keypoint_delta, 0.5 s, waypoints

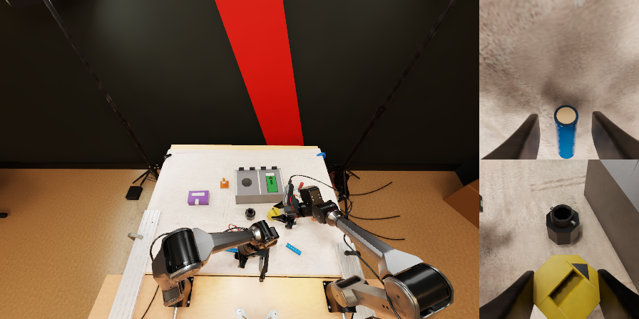R 134 774 339, -73 65 21, 27 0 96, 46. L -32 854 210, -41 91 9, -19 1 -98, 39. Camera 876, -2 77 63, 100 3 0

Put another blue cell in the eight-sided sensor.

R500500500513500544487500456 L495507501494498493496500502
